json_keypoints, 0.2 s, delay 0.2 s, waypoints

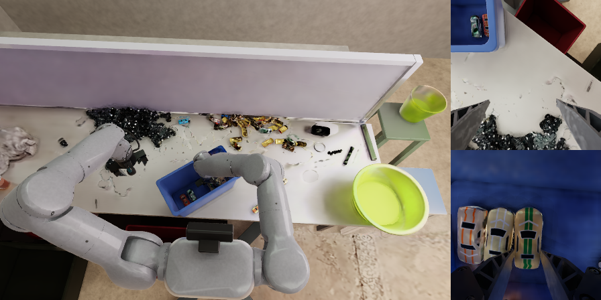R 385 55 23, 0 0 -100, -64 77 0, 30. L 351 357 261, 0 0 -100, -57 82 0, 82. Camera -13 -34 1224, 44 1 -90, 5 -100 1
{"right": {"points": [385.8, 54.7, 142.8, 401.3, 35.9, 22.7, 369.6, 74.1, 22.9]}, "left": {"points": [351.3, 356.6, 380.5, 322.4, 398.4, 260.5, 380.4, 314.7, 260.5]}}

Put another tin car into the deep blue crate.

{"right": {"points": [391.6, 48.3, 143.2, 397.5, 40.6, 23.2, 385.2, 56.4, 23.3]}, "left": {"points": [351.3, 356.7, 380.6, 322.3, 398.7, 260.5, 380.6, 314.3, 260.6]}}
